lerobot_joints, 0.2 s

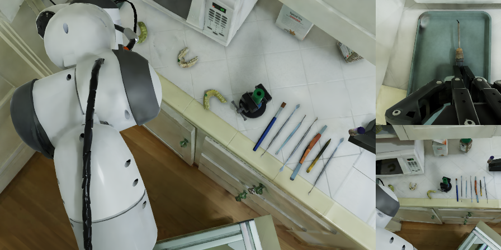R joints 2 58 -3 -88 -80 169 -61, 755 22 24, 52 -23 -82, -62 -77 -17, 9. Camera 109 -94 1107, 23 -5 -97, -23 -97 0
{"j1.pos": 2.4, "j2.pos": 58.0, "j3.pos": -3.1, "j4.pos": -87.7, "j5.pos": -79.6, "j6.pos": 168.8, "j7.pos": -60.5, "grip.pos": 10}

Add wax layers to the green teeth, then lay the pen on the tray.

{"j1.pos": 1.7, "j2.pos": 58.2, "j3.pos": -2.3, "j4.pos": -87.7, "j5.pos": -78.7, "j6.pos": 168.2, "j7.pos": -61.5, "grip.pos": 27}
